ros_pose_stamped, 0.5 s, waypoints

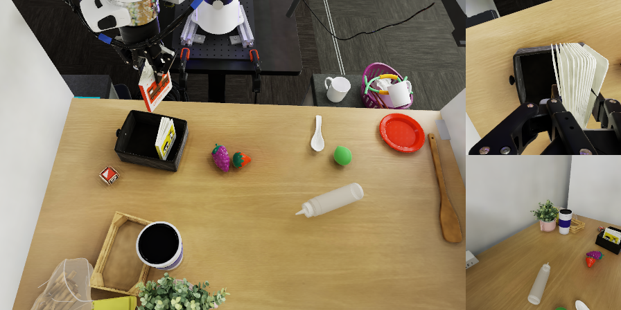R 461 -153 247, 4 -1 -100, 31 95 0, 34. Camera 949 -1 828, -44 5 -90, 1 100 5
pose: {position: {x: 0.4613, y: -0.1529, z: 0.2469}, orientation: {x: 0.158, y: 0.987, z: -0.002, w: 0.021}}
gripper: {position: 0.0336}

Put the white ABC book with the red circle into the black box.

pose: {position: {x: 0.5125, y: -0.2160, z: 0.1325}, orientation: {x: 0.133, y: 0.991, z: -0.002, w: 0.001}}
gripper: {position: 0.0000}
